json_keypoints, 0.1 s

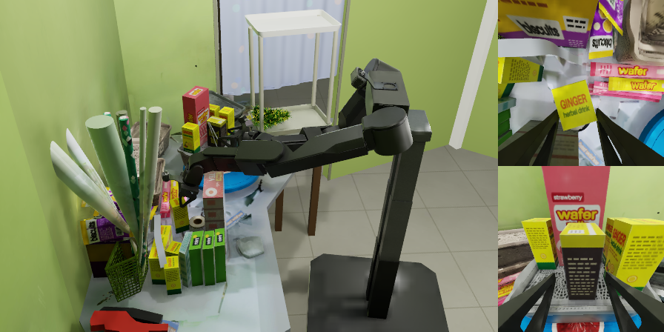R 595 -202 180, 95 -29 -7, -29 -96 0, 72. L 692 165 106, 37 10 -93, 29 -96 2, 51. Camera 230 1564 1254, 12 -82 -56, -99 -15 0
{"right": {"points": [481.1, -166.9, 188.2, 609.0, -158.2, 179.4, 582.0, -246.0, 179.6]}, "left": {"points": [648.2, 153.4, 216.7, 702.6, 130.6, 106.2, 682.0, 199.0, 105.1]}}

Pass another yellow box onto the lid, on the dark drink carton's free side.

{"right": {"points": [466.0, -163.2, 190.6, 594.1, -153.8, 182.5, 566.9, -242.8, 184.1]}, "left": {"points": [658.3, 156.1, 267.7, 715.1, 138.3, 158.7, 697.6, 199.9, 158.3]}}
